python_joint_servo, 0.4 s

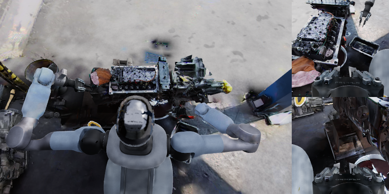R joints 3 11 -72 104 45 5 -35, 351 -189 533, 15 73 -66, 98 -22 -1, 24. L joints 96 -6 -74 -95 -41 14 84, 385 351 773, 16 -69 -71, -97 -23 0, 23. Camera -182 -42 1813, 46 2 -89, 7 -100 1
right.servo_j([0.055, 0.194, -1.253, 1.807, 0.781, 0.081, -0.619])
right.gripper.move(0.024)
left.servo_j([1.682, -0.104, -1.292, -1.651, -0.713, 0.251, 1.467])
left.gripper.move(0.023)

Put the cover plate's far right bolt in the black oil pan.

right.servo_j([0.127, 0.256, -0.973, 1.969, 0.847, -0.333, -0.689])
left.gripper.move(0.024)
